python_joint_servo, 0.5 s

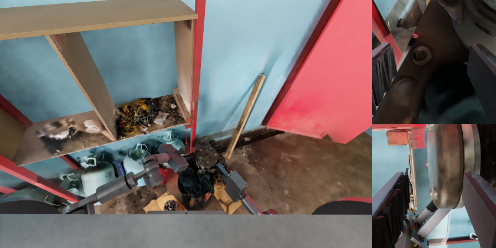R joints 79 -74 -114 -80 46 -19 52, 405 -176 143, 86 50 -13, -11 -6 -99, 34. L joints 71 94 -43 -75 3 52 -16, 499 3 107, 45 -55 -70, -78 -63 0, 46. Torso joints 43. Base. Camera 61 -1 929, 64 0 -77, 0 -100 0
right.servo_j([1.371, -1.285, -1.997, -1.403, 0.807, -0.324, 0.907])
right.gripper.move(0.034)
left.servo_j([1.245, 1.634, -0.750, -1.303, 0.056, 0.913, -0.271])
left.gripper.move(0.046)
torso.move(0.043)
base.move(0.000, 0.000, 0.000)

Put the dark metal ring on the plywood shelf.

left.servo_j([1.252, 1.614, -0.777, -1.224, 0.041, 0.823, -0.255])
